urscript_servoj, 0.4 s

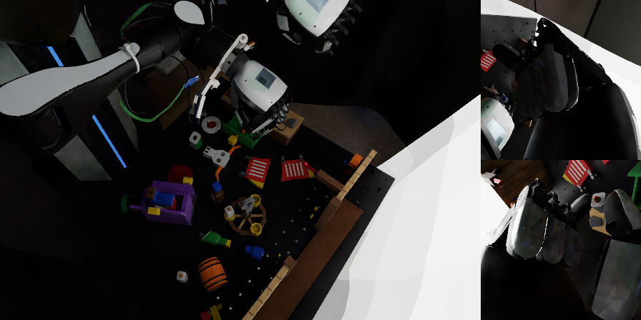R joints -11 -116 71 -79 -81 14, 425 116 95, 12 26 -96, -99 -5 -13, 15, tips 39 91 68, 39 51 73, 24 75 5, 40 72 -8, 55 71 -20. L joints -14 -44 42 55 64 30, 434 268 212, -1 -1 -100, 100 1 -1, 22, tips 19 -95 80, 18 -47 81, 14 -73 18, 31 -74 7, 48 -74 -3. Camera 628 -214 665, -28 38 -88, 80 59 0
servoj([-0.1921, -2.0284, 1.2309, -1.3702, -1.4144, 0.2475]) # right
rq_move(216) # right
set_thumb([0.039, 0.091, 0.068]) # right
set_index([0.039, 0.051, 0.073]) # right
set_middle([0.024, 0.075, 0.005]) # right
set_ring([0.040, 0.072, -0.008]) # right
set_little([0.055, 0.071, -0.020]) # right
servoj([-0.2527, -0.7661, 0.7334, 0.9591, 1.1138, 0.5159]) # left
rq_move(197) # left
set_thumb([0.019, -0.095, 0.080]) # left
set_index([0.018, -0.047, 0.081]) # left
set_middle([0.014, -0.073, 0.018]) # left
set_ring([0.031, -0.074, 0.007]) # left
set_little([0.048, -0.074, -0.003]) # left

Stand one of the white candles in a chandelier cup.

servoj([-0.2286, -2.0244, 1.2692, -1.4412, -1.3670, -0.0083]) # right
rq_move(255) # right
rq_move(181) # left
set_thumb([0.019, -0.095, 0.079]) # left
set_index([0.018, -0.048, 0.081]) # left
